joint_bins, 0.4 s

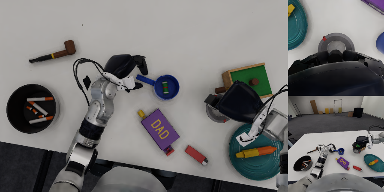R joints -91 -64 124 31 -14 -56 -25, 310 -181 126, -8 -3 -100, 20 98 -5, 23, tips -19 64 119, -20 103 119, -53 46 56. L joints -17 5 -9 14 46 24 -31, 357 54 35, -12 -67 -74, 99 -17 -1, 28, tips 8 66 124, 13 109 122, 51 52 62. Camera 234 20 751, 10 2 -99, 22 -98 0

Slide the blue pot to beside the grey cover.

128 128 128 128 128 128 128 0 128 128 128 128 128 128 128 128 128 129 126 128 137 127 122 136 93 128 128 128 128 128 128 128 128 128
